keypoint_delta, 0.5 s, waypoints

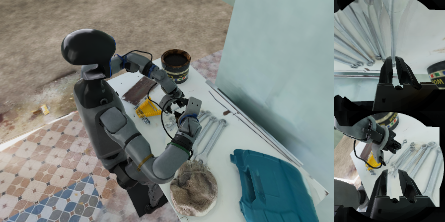R 53 659 501, -16 61 77, 90 40 -14, 23. L 72 749 638, 39 91 16, -48 6 87, 9. Camera 783, 0 78 62, 100 0 0

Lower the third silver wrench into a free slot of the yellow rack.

R497502511495497501503501500 L467486509547480480541472499
